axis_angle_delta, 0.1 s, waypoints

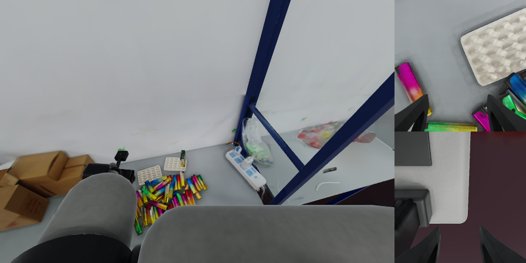R 67 -198 -167, -1 0 -100, 1 -100 0, 38. L 387 384 74, 40 -3 -92, -4 -100 1, 55. Base. Camera 64 62 717, 70 1 -72, 0 -100 0

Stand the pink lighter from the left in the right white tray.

right position: 0.0 0.0 0.0; rotation: -0.11 0.99 0.11 0.6; gripper: 3.8
left position: -0.6 2.9 -1.4; rotation: 0.05 1.00 0.00 3.7; gripper: 5.9
base: 0.0 0.0 0.0
